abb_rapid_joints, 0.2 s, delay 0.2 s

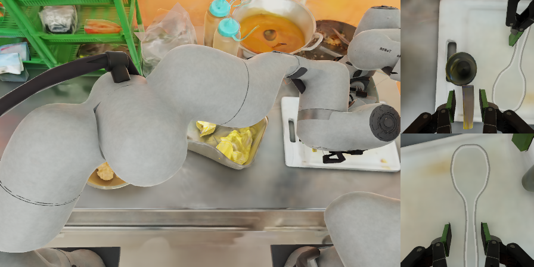R joints -72 56 61 -109 -49 100 -150, 458 -465 28, -45 7 -89, 23 97 -4, 48. L joints -39 52 -36 -84 60 124 -98, 366 -350 72, 37 0 -93, 1 -100 0, 39. Camera -15 -2 855, 45 -2 -89, -1 -100 1
T_ROB_R: MoveAbsJ [-71.9,55.9,61.4,-109.3,-48.8,100.0,-150.5], vmax, fine, tool0;
T_ROB_R: g_MoveTo 48.4;
T_ROB_L: MoveAbsJ [-38.5,51.6,-36.3,-83.9,59.7,123.8,-98.0], vmax, fine, tool0;
T_ROB_L: g_MoveTo 39.3;

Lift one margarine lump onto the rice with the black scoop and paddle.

T_ROB_R: MoveAbsJ [-73.1,58.6,63.0,-108.1,-48.0,99.8,-150.8], vmax, fine, tool0;
T_ROB_R: g_MoveTo 38.9;
T_ROB_L: g_MoveTo 29.5;
